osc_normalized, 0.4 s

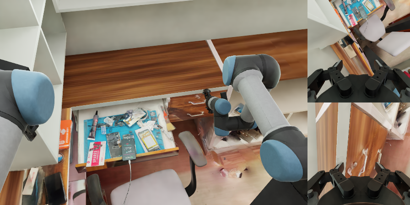R 692 -464 243, 72 -18 -67, -68 2 -73, 85. L 328 400 915, 2 1 -100, -69 -73 -1, 85. Camera -119 229 1431, 59 -25 -77, -39 -92 0

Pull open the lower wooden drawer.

[-0.332, 0.140, -0.250, 0.066, -0.102, -0.055, -1.00, 0.000, 0.000, 0.000, 0.000, 0.000, 0.000, -1.00]
